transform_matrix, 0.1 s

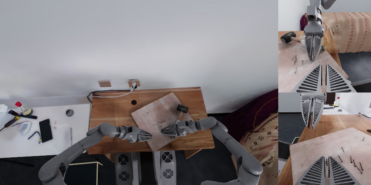R 429 -133 30, 4 86 -51, 100 -4 0, 10. L 384 -32 91, -4 -84 -54, -100 5 0, 10. Camera 80 50 1302, 47 -2 -88, -6 -100 -1
right matrix: 0.026 0.999 0.036 0.429 0.514 -0.044 0.857 -0.133 0.857 -0.004 -0.515 0.030; gripper: 0.010
left matrix: -0.026 -0.999 -0.039 0.384 -0.540 0.047 -0.840 -0.032 0.841 -0.001 -0.541 0.091; gripper: 0.010

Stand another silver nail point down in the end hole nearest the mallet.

right matrix: 0.024 0.999 0.037 0.429 0.514 -0.044 0.857 -0.133 0.857 -0.001 -0.515 0.030
left matrix: -0.027 -0.999 -0.039 0.384 -0.540 0.047 -0.840 -0.032 0.841 -0.001 -0.540 0.091; gripper: 0.012
